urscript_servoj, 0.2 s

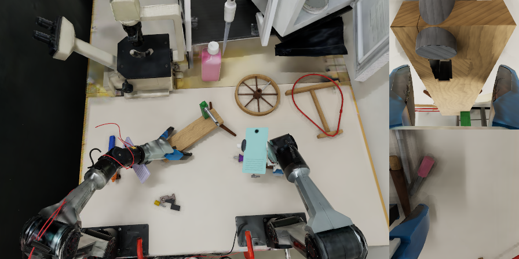R joints 8 78 -43 -11 59 73, 217 -318 29, 6 -14 -99, 98 -19 9, 32. L joints -18 90 -40 -53 24 42, 322 26 32, 32 -54 -78, 87 50 1, 106. Camera 46 -24 984, 32 -1 -95, -7 -100 -1
servoj([0.1406, 1.3533, -0.7589, -0.1923, 1.0357, 1.2672]) # right
rq_move(197) # right
servoj([-0.3223, 1.5697, -0.7057, -0.9256, 0.4217, 0.7390]) # left
rq_move(59) # left

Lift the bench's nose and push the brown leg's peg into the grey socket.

servoj([0.1437, 1.3734, -0.7313, -0.1910, 0.9966, 1.2840]) # right
rq_move(61) # left
